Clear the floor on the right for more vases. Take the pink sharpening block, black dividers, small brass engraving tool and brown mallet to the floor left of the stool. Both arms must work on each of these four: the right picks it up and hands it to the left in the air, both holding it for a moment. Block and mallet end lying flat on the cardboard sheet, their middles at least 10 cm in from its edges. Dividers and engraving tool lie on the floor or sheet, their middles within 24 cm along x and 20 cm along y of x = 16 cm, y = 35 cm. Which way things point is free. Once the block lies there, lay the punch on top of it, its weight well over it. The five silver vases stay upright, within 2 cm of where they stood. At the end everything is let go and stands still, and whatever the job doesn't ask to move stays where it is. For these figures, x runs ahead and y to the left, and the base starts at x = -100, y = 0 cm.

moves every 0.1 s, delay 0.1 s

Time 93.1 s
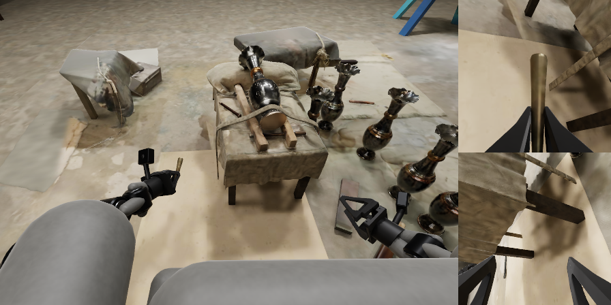C546 R582643333457535583551586490067e559611227 L456647366537549578589458483012e430596248

R533535473478507485500 L455544515487488522490
R530531473478505485500 L458544514488489521490
R527527474478505486500 L461544513488490519490
R526523474477505487500 L472539511491492514490e526507533
R523521474476504488500e500503513 L480533510494494511490e527507529
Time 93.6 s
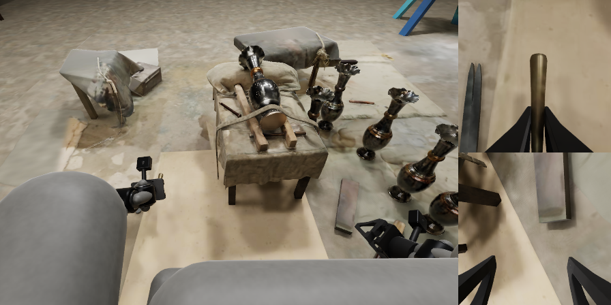C546 R596659319479573565567559455067e558611228 L435671371501574567600492506012e436596263

R519518475478504489500e498503516 L493526506497496504490
R516518476479504491500 L498518504
R511517479481504493500 L499510505
R508515484484503495500 L498507503
R504514489489502497500 L498504501501500501525
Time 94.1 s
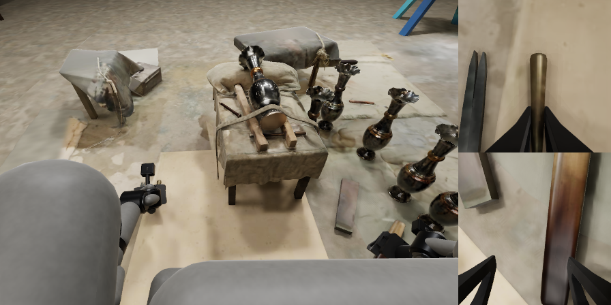C546 R605668307496594534571527434067e557613236 L433682373494577564599499511012e443598272

R503514491492502497500e491502511 L498504499500500501525
R501509494496501498500e492501507 L498503499500500501521e505505498
R497503500 L498503498e505505498
R498500502 L499502499
L500506495
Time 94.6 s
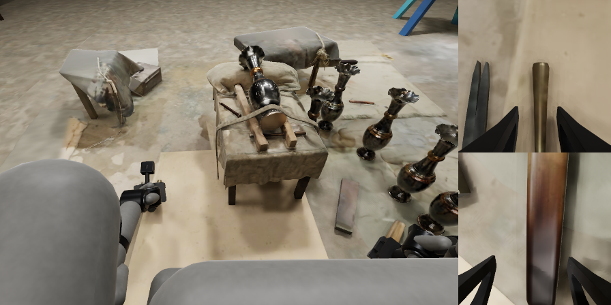C546 R606672304500597525570518431067e554613239 L432681375493575566599500510035e445598272

L498504496
L499503498
hold
hold
hold
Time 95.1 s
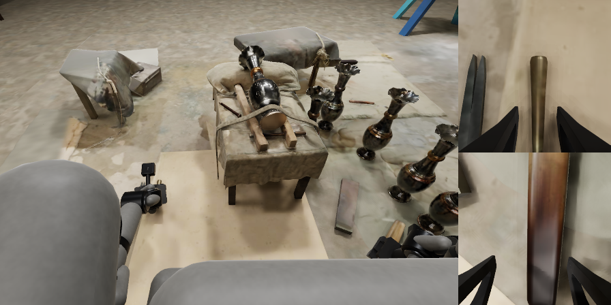C546 R606672304500597525570518431067e554613239 L433682374494576565599500510035e445599272

hold
L498500500
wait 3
R501508497
R501514495
R503520494
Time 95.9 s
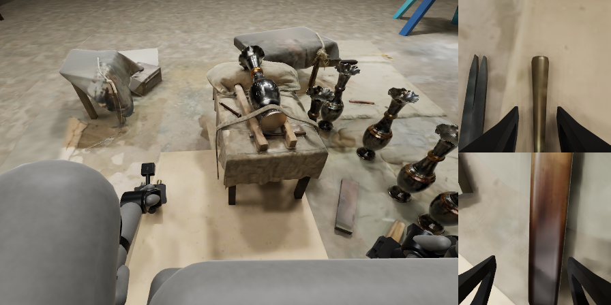C546 R605673304499597526570519431067e554613239 L432682374493576565599500510035e445599272

R503524492
R502520496
R502514498e498501502
R502507500500500500460e497501504
R501503501501501500460
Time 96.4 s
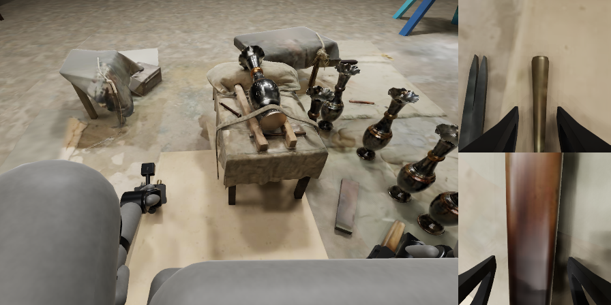C546 R606681301500597525570518431060e555613237 L432682374493576565599500510035e445599272

R501500503501501500460
R501500502501500500461
R501500502501500500461
R502500502501501499461
R502500502
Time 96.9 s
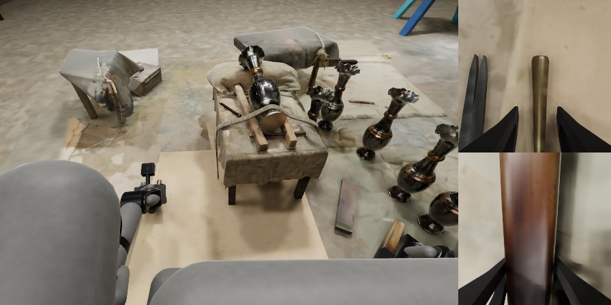C546 R605682301499597525570518431040e555613237 L432682374493576565599500510035e445599272

R501500502
hold
hold
R502494501501497500490 L501494500
R503488500502494500490 L501488499500502499500
R503486501505487501490 L502482496500506499500
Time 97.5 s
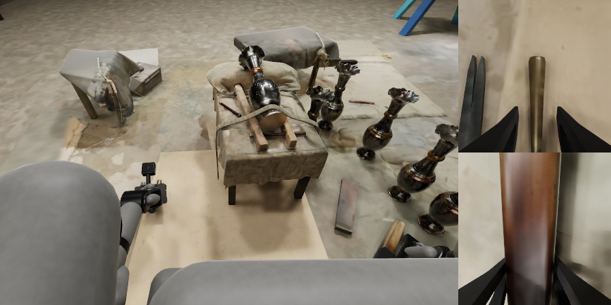C546 R606681301499597526571519432040e557612236 L433681374494576565600499509035e444599271

R504490501506483502490 L502481492499509500500
R505494501507477503490 L506481488499513499500
R507496501508474503490 L512482486500517499500
R505497501508472504490 L514481484499520499500
R504498501506472504490 L515481482499521499500
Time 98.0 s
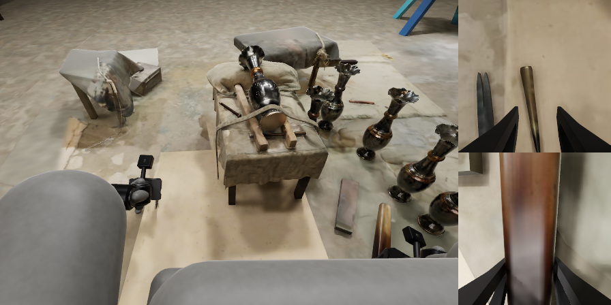C546 R607677303482591536588532464040e576606224 L435669371508575566599499489035e434595263

R501497504505472504490 L516479483499521499500e476484484
R500496505505472504490 L517479483499520499500e478483486
R498494507504472504490 L518479483499520499506
R497494508502471503490 L517476484500521499506
R491490512502471502490 L520475485500521499508
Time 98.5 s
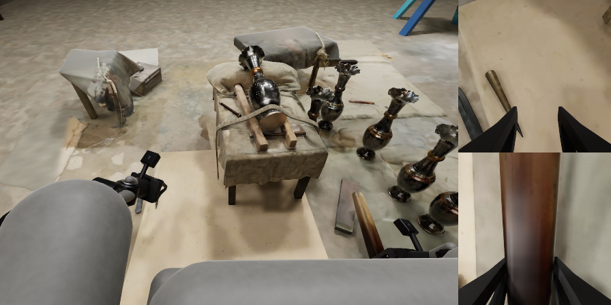C546 R606675306457585531590542511040e599592223 L444657363532575557589497455039e422586256

R489485517502471501490 L522475485500520498505
R482482520502471498490 L523475485500520498507
R477480522502471495490 L524476484500521498500
R465477524503472493490 L525476485500521499507
R459475525504472491490 L526476485500521499505
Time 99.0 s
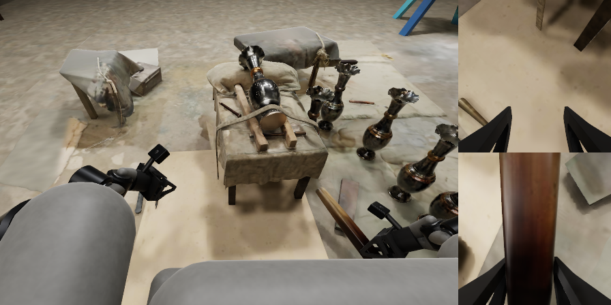C546 R595669313448585508574540554040e612581236 L456644355552574542567494426049e413574255

R453474526505474488490 L527476486501521499507
R451475527506475486490 L527479485501521499505
R447475529509476487490 L528483484500521499507
R444473532511477489490 L528485485500521499505
R440474529510478492490 L528488486501520499507
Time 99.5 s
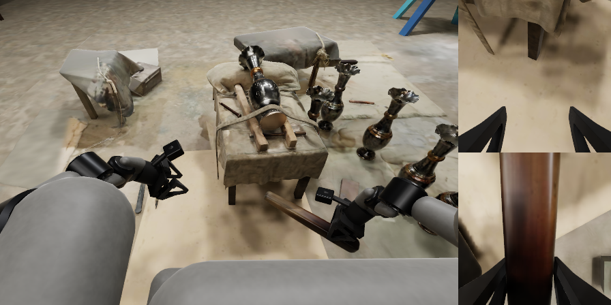C546 R570660322467594494548523585040e613576253 L469634348565573521537494407059e410567258

R438475527509479493490 L527491486501520498505
R439477526508480495490 L526495487500518498500
R442478525508482496490 L523498489500516498500
R452481522506485497490 L519502492501513498500
R459483519504488498490 L517505492501510499500
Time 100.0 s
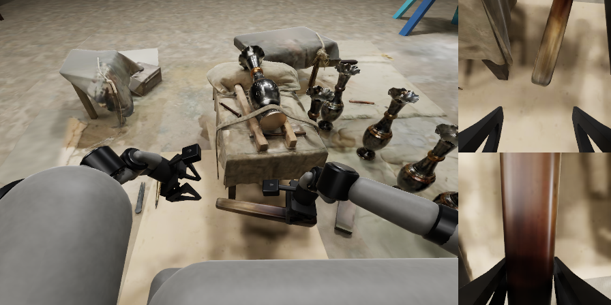C546 R540652331479598494515509598040e604577272 L480631341570572501507494400064e412568261

R469487514503491499490 L514507494500507499500
R476489511502494500490 L512506495500506499500
R488495505 L507504499500503499500
R495497503 L504501499
hold
